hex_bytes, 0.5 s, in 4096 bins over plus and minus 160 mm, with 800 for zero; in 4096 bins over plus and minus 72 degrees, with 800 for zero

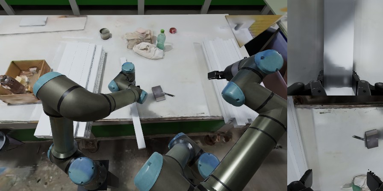R 381 640 492, -4 88 47, -100 -4 -1, 88. L -74 1035 626, 0 100 0, -98 0 -22, 47. Camera 1059, 2 86 52, 100 -2 0

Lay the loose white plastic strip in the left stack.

8008008008008008000007D88575E6800800800ED8
